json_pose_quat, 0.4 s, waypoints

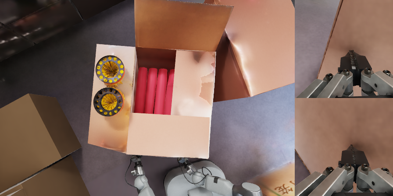R 372 113 378, 83 29 -47, 46 -84 30, 0. L 473 432 389, 88 -5 -46, 14 -92 38, 0. Camera 723 268 1794, 8 -2 -100, -24 -97 0
{"right": {"position": [0.372, 0.113, 0.378], "rotation": [0.001, 0.807, 0.287, 0.516], "gripper": 0.000}, "left": {"position": [0.473, 0.432, 0.389], "rotation": [0.127, 0.840, 0.162, 0.502], "gripper": 0.000}}

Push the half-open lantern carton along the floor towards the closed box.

{"right": {"position": [0.368, 0.115, 0.374], "rotation": [0.000, 0.808, 0.288, 0.514]}, "left": {"position": [0.469, 0.431, 0.381], "rotation": [0.132, 0.844, 0.156, 0.496]}}
